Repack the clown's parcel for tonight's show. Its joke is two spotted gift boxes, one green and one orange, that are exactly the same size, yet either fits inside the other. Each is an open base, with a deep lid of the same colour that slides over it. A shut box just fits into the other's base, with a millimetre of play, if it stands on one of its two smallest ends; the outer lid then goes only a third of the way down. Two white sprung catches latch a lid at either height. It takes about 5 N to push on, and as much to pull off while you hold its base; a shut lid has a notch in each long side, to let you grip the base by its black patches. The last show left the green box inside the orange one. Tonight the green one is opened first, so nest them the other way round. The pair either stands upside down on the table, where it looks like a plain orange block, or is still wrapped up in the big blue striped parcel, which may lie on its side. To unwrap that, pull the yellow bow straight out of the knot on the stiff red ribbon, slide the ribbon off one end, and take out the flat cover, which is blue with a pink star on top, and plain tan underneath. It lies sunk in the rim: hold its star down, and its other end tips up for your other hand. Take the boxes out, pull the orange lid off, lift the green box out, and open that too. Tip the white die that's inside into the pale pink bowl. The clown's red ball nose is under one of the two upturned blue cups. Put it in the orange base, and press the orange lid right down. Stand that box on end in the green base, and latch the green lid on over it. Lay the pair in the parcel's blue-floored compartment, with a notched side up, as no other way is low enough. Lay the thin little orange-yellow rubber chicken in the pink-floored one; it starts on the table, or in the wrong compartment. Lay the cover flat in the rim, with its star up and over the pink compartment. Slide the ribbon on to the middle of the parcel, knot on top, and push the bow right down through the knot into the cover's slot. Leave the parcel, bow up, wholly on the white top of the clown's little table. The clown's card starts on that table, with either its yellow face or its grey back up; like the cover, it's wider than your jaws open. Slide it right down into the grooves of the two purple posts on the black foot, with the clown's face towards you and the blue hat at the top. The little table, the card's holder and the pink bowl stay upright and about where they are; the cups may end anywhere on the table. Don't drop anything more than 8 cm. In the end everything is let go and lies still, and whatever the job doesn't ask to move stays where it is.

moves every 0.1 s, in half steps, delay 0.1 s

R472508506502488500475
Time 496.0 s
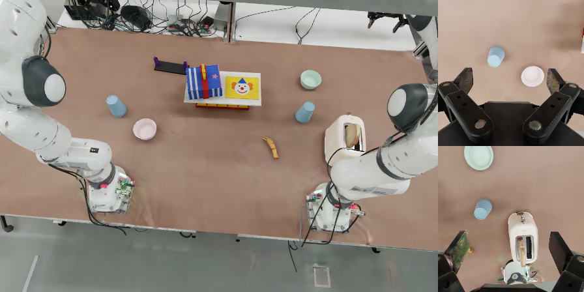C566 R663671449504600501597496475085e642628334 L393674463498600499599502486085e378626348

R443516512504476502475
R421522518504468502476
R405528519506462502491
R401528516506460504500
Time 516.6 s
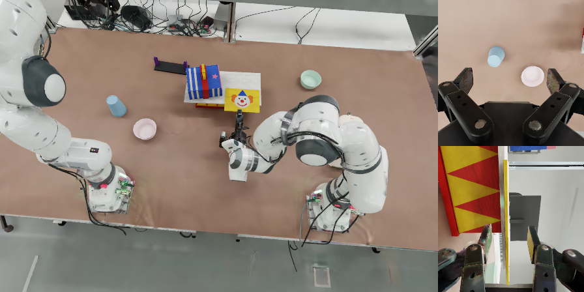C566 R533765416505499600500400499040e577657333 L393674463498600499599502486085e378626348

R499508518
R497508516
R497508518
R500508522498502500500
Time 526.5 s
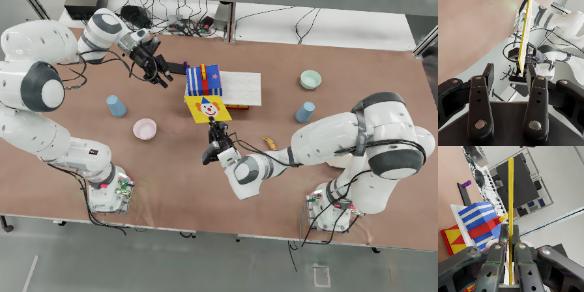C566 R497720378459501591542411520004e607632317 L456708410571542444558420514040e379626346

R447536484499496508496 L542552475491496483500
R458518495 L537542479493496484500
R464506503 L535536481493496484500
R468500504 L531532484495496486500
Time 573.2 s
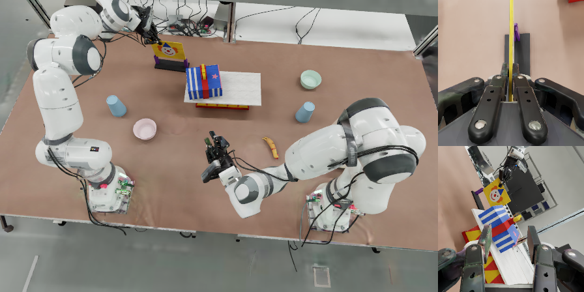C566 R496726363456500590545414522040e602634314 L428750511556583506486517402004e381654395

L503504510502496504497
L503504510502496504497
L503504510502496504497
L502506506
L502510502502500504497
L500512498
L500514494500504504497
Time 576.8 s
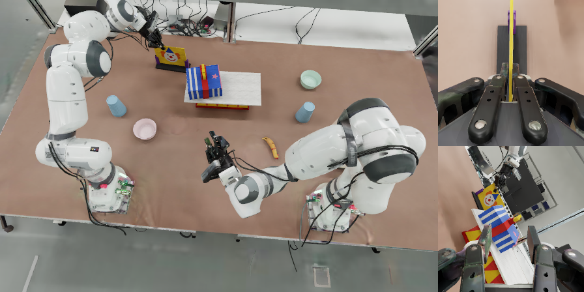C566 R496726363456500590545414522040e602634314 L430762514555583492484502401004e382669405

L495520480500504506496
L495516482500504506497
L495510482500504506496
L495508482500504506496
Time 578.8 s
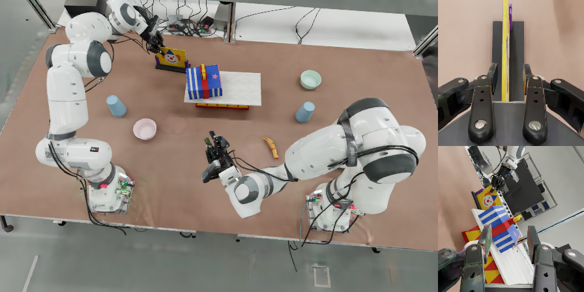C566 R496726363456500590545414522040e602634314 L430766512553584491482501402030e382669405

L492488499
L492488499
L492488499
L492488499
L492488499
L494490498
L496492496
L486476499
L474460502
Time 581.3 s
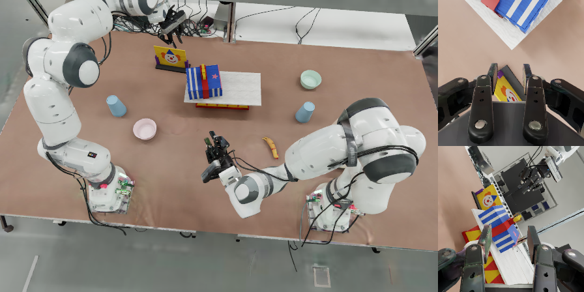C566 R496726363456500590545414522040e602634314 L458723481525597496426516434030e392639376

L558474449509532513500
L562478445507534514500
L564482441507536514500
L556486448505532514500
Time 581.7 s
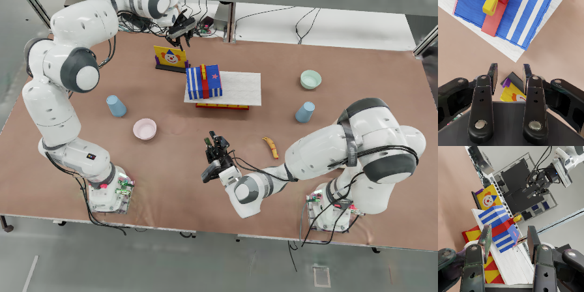C566 R496726363456500590545414522040e602634314 L467720473517598498415514449030e394637372

L560492443505534514500
L562498441503536516500
L556500448503532514500
L556506450503532514500
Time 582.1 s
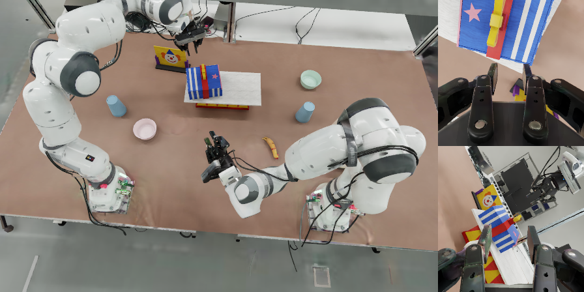C566 R496726363456500590545414522040e602634314 L476719464510600499407509465030e397637369

L553512458503530514500
L549518462501528512500
L542518473499522510500
L531526486498514506500
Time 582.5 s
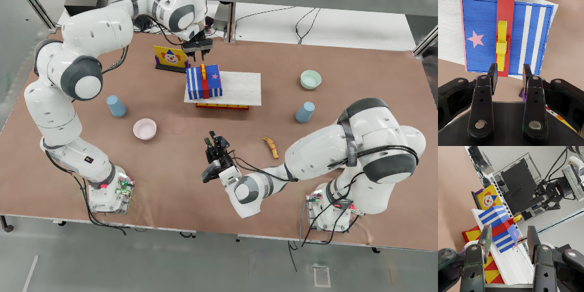C566 R496726363456500590545414522040e602634314 L483721455503600501402503480030e400637368

L522532500498508504500
L517536507
L517534511
L521530512
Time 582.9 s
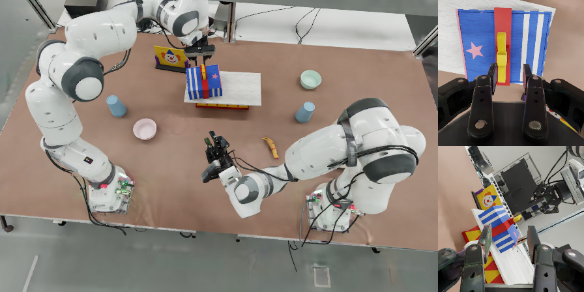C566 R496726363456500590545414522040e602634314 L484724453500600501401500485030e401637368

L523528512
L523526512500502498500
L525526512
L525522512
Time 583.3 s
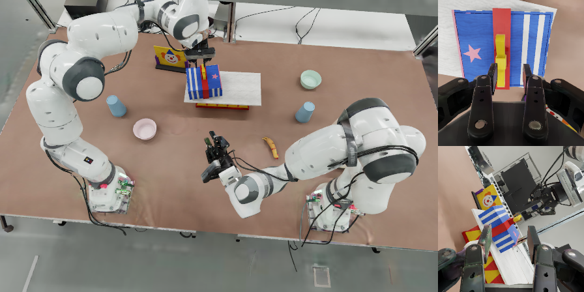C566 R496726363456500590545414522040e602634314 L484727452499600501401500486030e401637368

L523516514
L523510514
L523508514
L523508514
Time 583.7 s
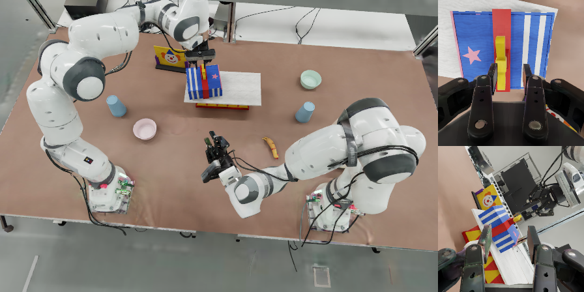C566 R496726363456500590545414522040e602634314 L485728452499600501401499486030e401637368

L523508514
L521508514
L521508514
L521506514
L519504515
L519502515
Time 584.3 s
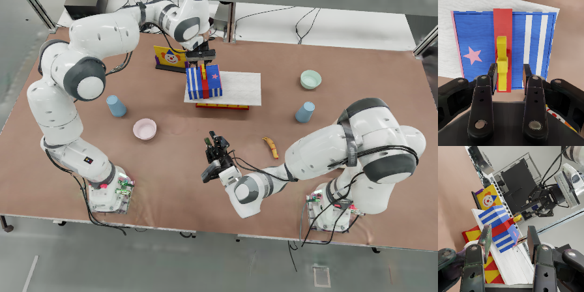C566 R496726363456500590545414522040e602634314 L485729452500600501401500486030e402638369

L519502515
L519502515
L519502515
L519502515
L517500513
L513500511
L507500508
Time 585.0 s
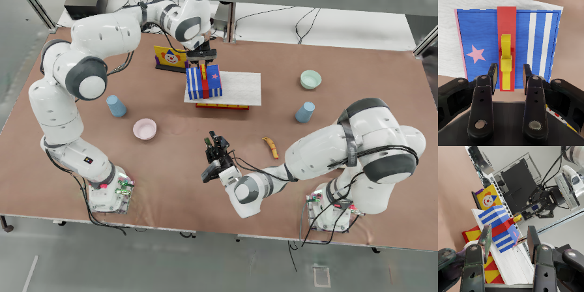C566 R496726363456500590545414522040e602634314 L487729453500600501401500487030e402638370

L502498504
hold
L500496498
L498496498
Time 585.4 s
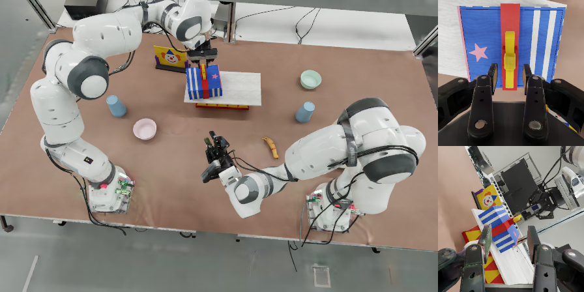C566 R496726363456500590545414522040e602634314 L488730454501600501401501487030e403639371

L498498498
L498498498
L498498498
L498498498
L498498498498500502520
L498498496498500502520
L498498496498500502519
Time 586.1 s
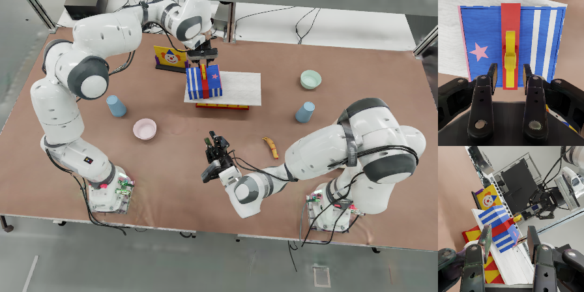C566 R496726363456500590545414522040e602634314 L488730454501600501401501487037e403639371

L498498496498500502507
L496498496
L496498496
L496500496
L496500496
L496500496
L496498496
L496498496
L498512496
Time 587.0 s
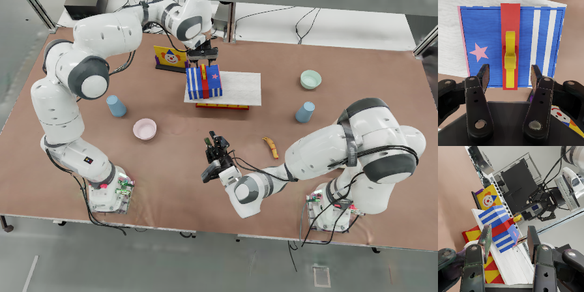C566 R496726363456500590545414522040e602634314 L488730454500600501401501487050e403640371

L498528496
L498540496
L498544496
L500540498
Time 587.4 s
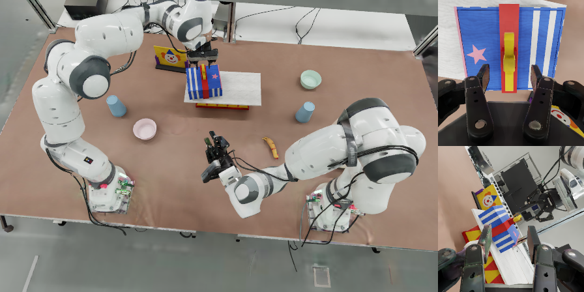C566 R496726363456500590545414522040e602634314 L488732454499600500401499487050e404640372

L500528496
L498522496
L496520494
L496520494
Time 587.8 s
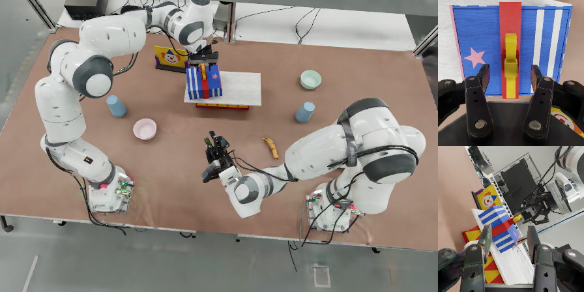C566 R496726363456500590545414522040e602634314 L488737455499600499401499487050e405642373

L496524494
L496524494
L496520494
L496514494
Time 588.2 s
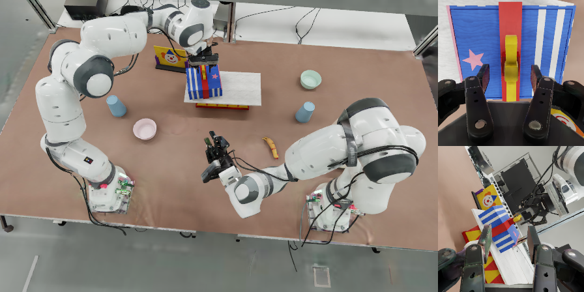C566 R496726363456500590545414522040e602634314 L488739454499600499401499488050e405642374

L494508494
L494504494
L494504494
L494504494
L494504494
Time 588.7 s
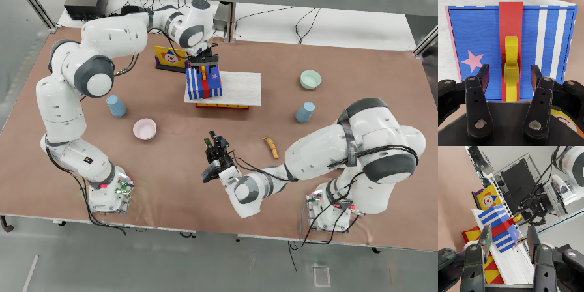C566 R496726363456500590545414522040e602634314 L488740454499600499401499488050e405642374

L494502494
L492500495
L492494497
L492492497
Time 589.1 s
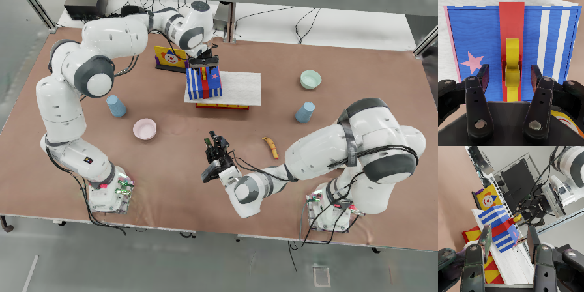C566 R496726363456500590545414522040e602634314 L488742454500600500401500488050e405642374

L492490497
L492490497
L492490497
L492490497
L492490497
L492492497
L492494497
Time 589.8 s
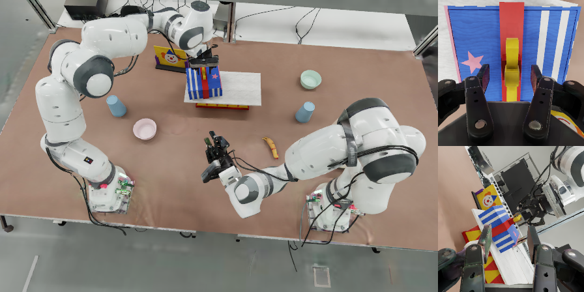C566 R496726363456500590545414522040e602634314 L488741454500600500401500487050e405642374

L494498498
hold
hold
L500504502
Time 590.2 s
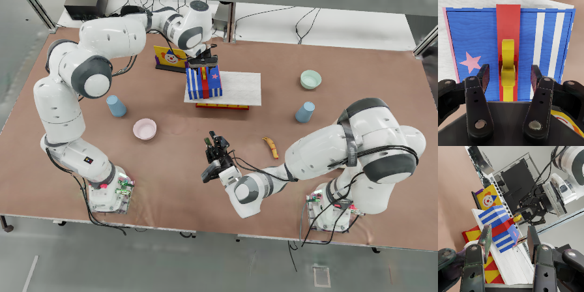C566 R496726363456500590545414522040e602634314 L487740453500600500401500487050e404641373

L502504504
L502502504
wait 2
L502502504500500500460
L502502504500500500460
L502502504500500500460
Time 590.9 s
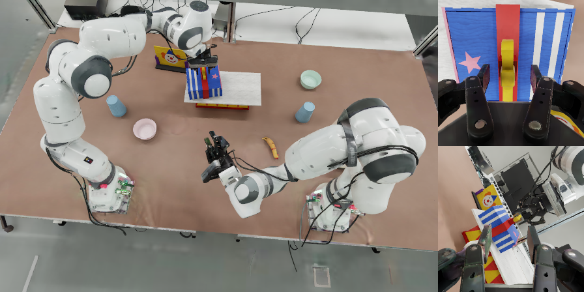C566 R496726363456500590545414522040e602634314 L487740453500600500401500487042e404641373

L502502502500500500466
L502502502500500500480
L500502502498500500485
L500502502498500500485
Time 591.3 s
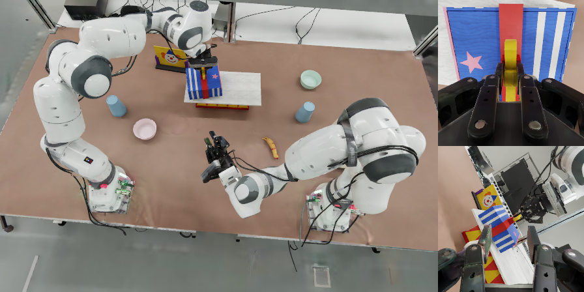C566 R496726363456500590545414522040e602634314 L487740454500600501401500487015e404641373

L500502502498500500485
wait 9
L500492500
L500482500
L502472500
L506464500
L510456497
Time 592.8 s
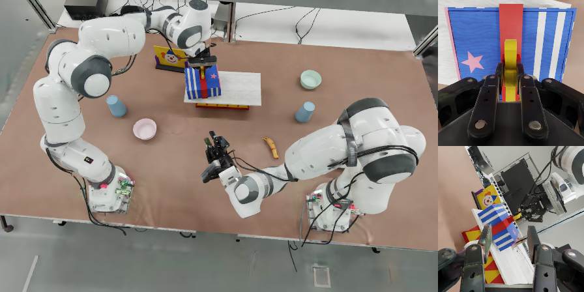C566 R496726363456500590545414522040e602634314 L486739454499600500401499486015e404641373

L512452497
L514450495
L512450493
L512450493
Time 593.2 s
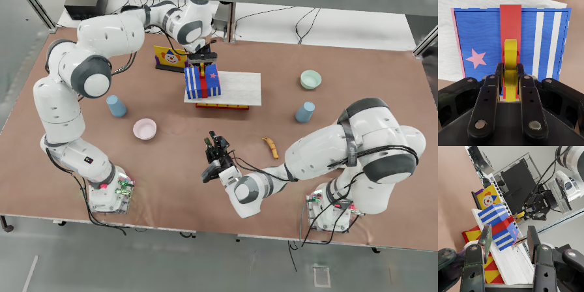C566 R496726363456500590545414522040e602634314 L486735455498600500401498486015e404641373

L509450491
L509458491
L509468489
L507478485
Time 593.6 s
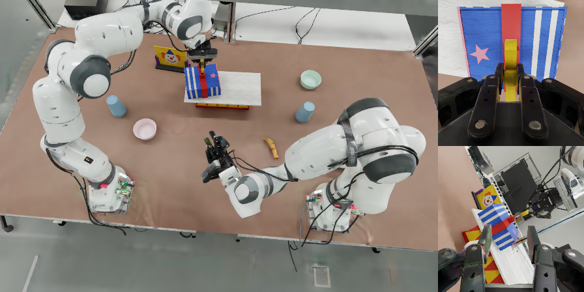C566 R496726363456500590545414522040e602634314 L486730456499600500401499485016e404640372

L507486485
L507488483
L507486483
L509486483
L509486483
L509486483
L509486483
L509486483
L507488485
L503490488
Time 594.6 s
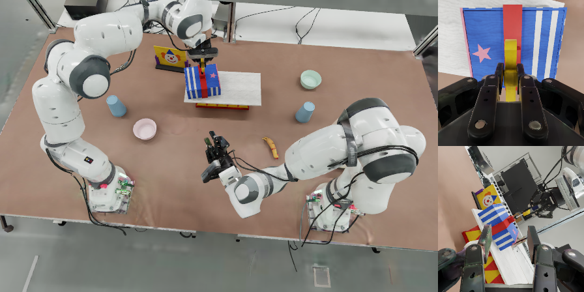C566 R496726363456500590545414522040e602634314 L487729455499600500401499486016e403640372

L499496492
L498502494
L498504496
L498506496
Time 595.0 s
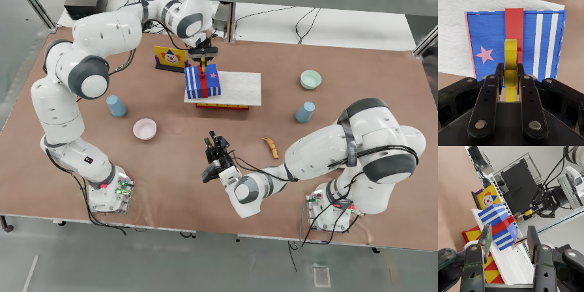C566 R496726363456500590545414522040e602634314 L488727454500600500401500486016e403640371

L498506496
L498506496
L498506496
L498506496
L496504496
L498502498
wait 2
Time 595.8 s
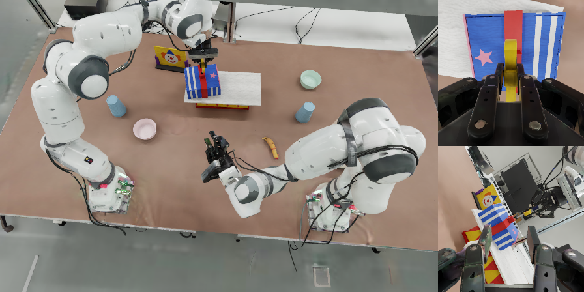C566 R496726363456500590545414522040e602634314 L488728454500600499401500487016e403639371

hold
L492474501500492498490
L486450499496486498490
L470430498490472497490
L458418497484460497490
L452418500480450498490
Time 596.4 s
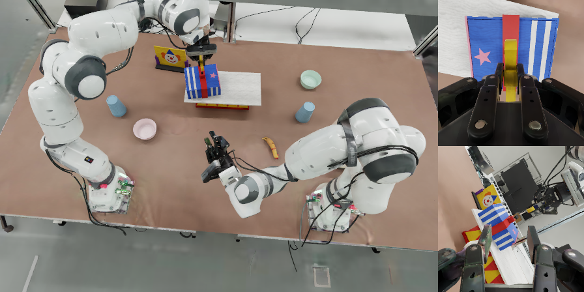C566 R496726363456500590545414522040e602634314 L485723452501600496402501481016e401638370

L452422502478446498490
L454434503476446498490
L458444503476446500490
L458460503476446502490
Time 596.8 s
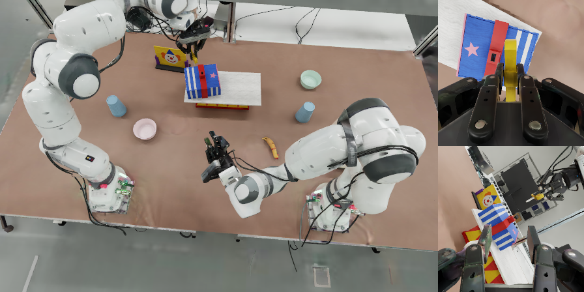C566 R496726363456500590545414522040e602634314 L477711451506599485409499458015e397636368

L458470503474446502490
L458484501474446504490
L456494501472446506490
L454506501473446508490
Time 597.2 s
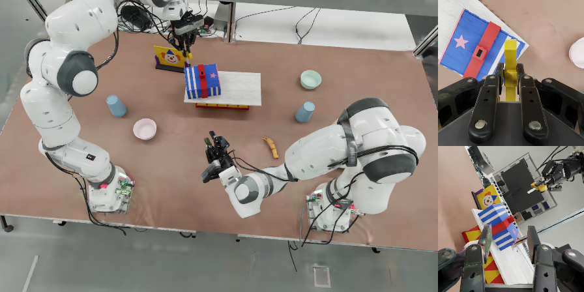C566 R496726363456500590545414522040e602634314 L470707450511596474422492438015e395636369

L454516501473446508490
L454530501471448510490
L452542500469448512490
L452556498467448513490
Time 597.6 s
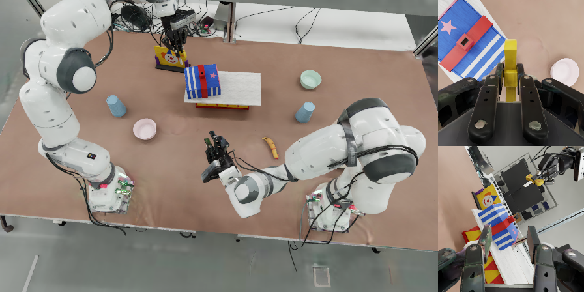C566 R496726363456500590545414522040e602634314 L462708449516592464440480423015e392636371

L454564497467450515490
L456574499465450517490
L456582499465452517490
L460590501465454519490
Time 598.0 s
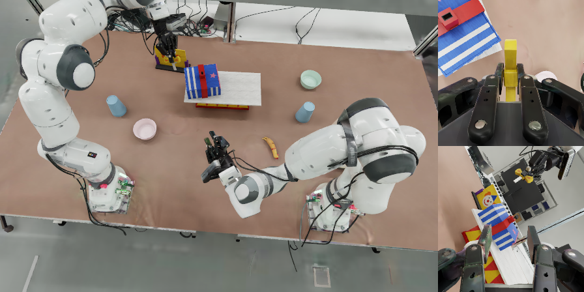C566 R496726363456500590545414522040e602634314 L454715447520587455460465415015e390637373

L460596501465456519490
L472576504473466516490
L476578506473468516490
L476582506475468516490
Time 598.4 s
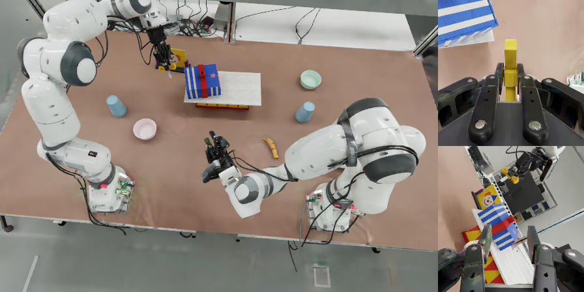C566 R496726363456500590545414522040e602634314 L447727446524581446479450416015e389639377

L476584506475470516490
L476594506475472516490
L477602510477472518490
L479608512477474518490
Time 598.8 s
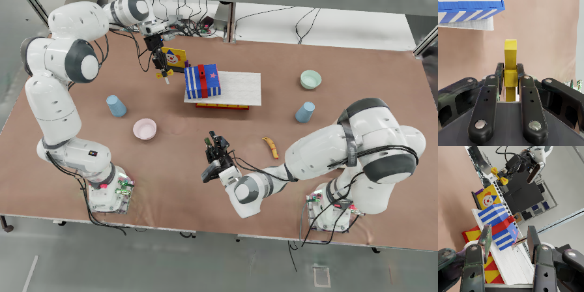C566 R496726363456500590545414522040e602634314 L442737444527575440492440421015e388642381

L487588513483478515490
L487590513483480515490
L487594513483478515490
L483602511481476517490
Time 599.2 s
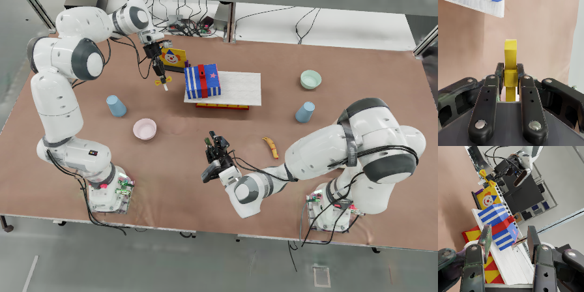C566 R496726363456500590545414522040e602634314 L439748444528571435502432426015e388646387

L487588513483480515490
L485592511483480515490
L485596513483480515490
L481606513481478517490
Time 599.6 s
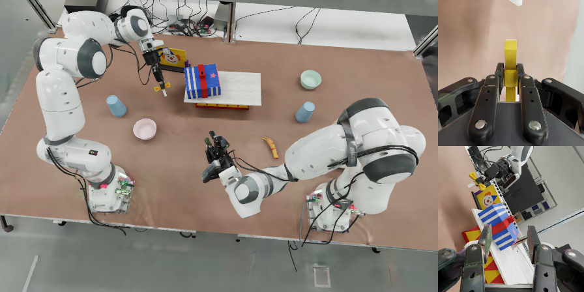C566 R496726363456500590545414522040e602634314 L436759443530567432512427433015e388651392

L487588515485482515490
L489592517485484513490
L495588518489486513490
L496586522491488511490
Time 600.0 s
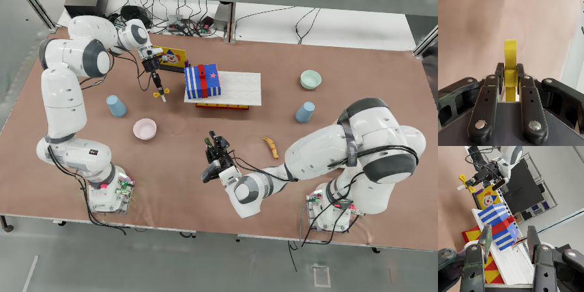C566 R496726363456500590545414522040e602634314 L432770442533563430520423440015e388657397

L500570522493490511490
L502564522495492508490
L504558522497494508490
L506556522497496508490
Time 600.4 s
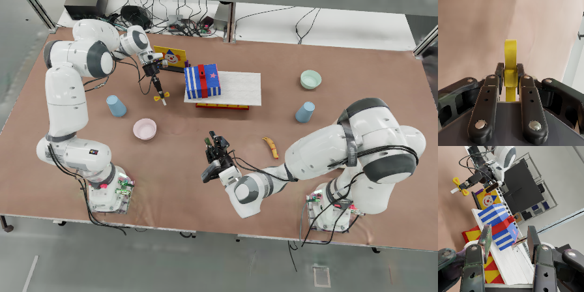C566 R496726363456500590545414522040e602634314 L432778442534562429523421443015e388661400

L505554520499496508490
L505552520499496508490
L505548518498496506490
L505544518498498506490
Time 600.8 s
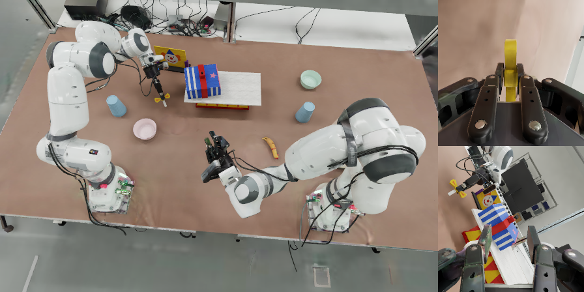C566 R496726363456500590545414522040e602634314 L432782442534562429523421443015e388664401

L505544518498498506490
L505546518498498506490
L505544518498498506490
L505538518498498506490
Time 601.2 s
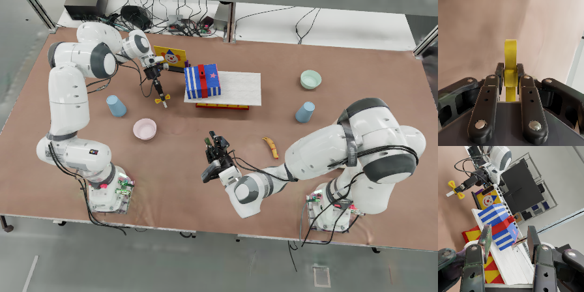C566 R496726363456500590545414522040e602634314 L432784442534561429524421443015e388665402

L505534516
L505530516
L505528516
L505528516
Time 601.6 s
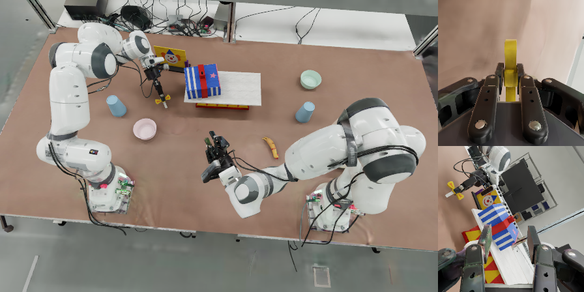C566 R496726363456500590545414522040e602634314 L432785442534561429524421444015e388666403

L505528516
L505528516
L505528516
L505526514
L505520510
L502512506
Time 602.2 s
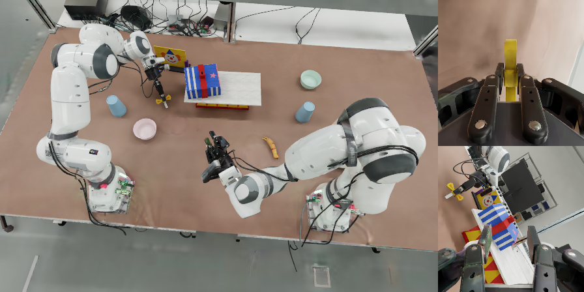C566 R496726363456500590545414522040e602634314 L432788444534561429526421444015e388668404

hold
L498496498
L496494496
L494494494
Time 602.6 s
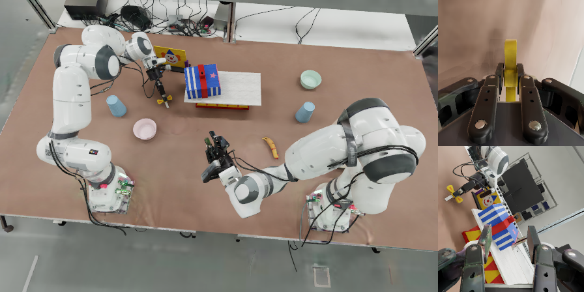C566 R496726363456500590545414522040e602634314 L433789445534562429526421444015e389670405

L493494492
L491494493
L491494493
L491494493
L491494493
L491494493
L491494493
L493494492
L494494494
L496494494
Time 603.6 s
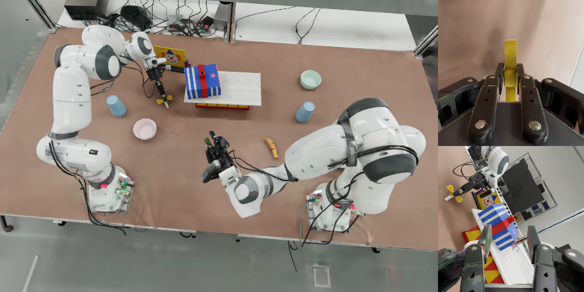C566 R496726363456500590545414522040e602634314 L433789445533562429527421444015e389670405

L498494494
L498494494
L498492494500500500521
L498494494500500500521
L498494494500500500521
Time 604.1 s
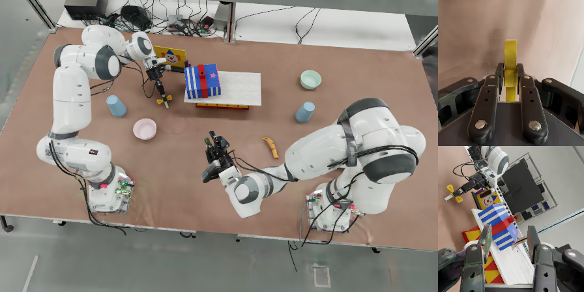C566 R496726363456500590545414522040e602634314 L433789445533562429527422444019e389670405

L498494494500500500513
L498496494
L498496494
L498496494
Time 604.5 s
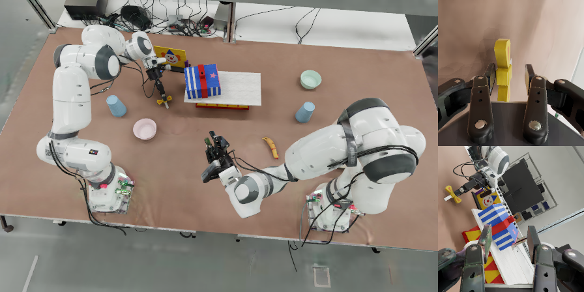C566 R496726363456500590545414522040e602634314 L433789445533562429527422444036e389670405

L498496494
L498496494
L498496496
hold
hold
